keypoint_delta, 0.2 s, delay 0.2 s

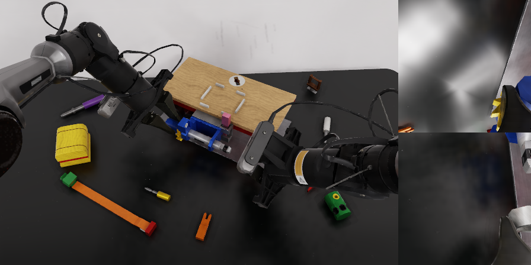R 79 517 334, -51 70 50, 48 -25 84, 24. L -71 500 422, 55 83 -5, 49 -28 83, 21. Camera 567, -2 78 62, 100 3 0

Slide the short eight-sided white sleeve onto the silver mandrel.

R491493507506488523482499482 L505499498494504479514493514
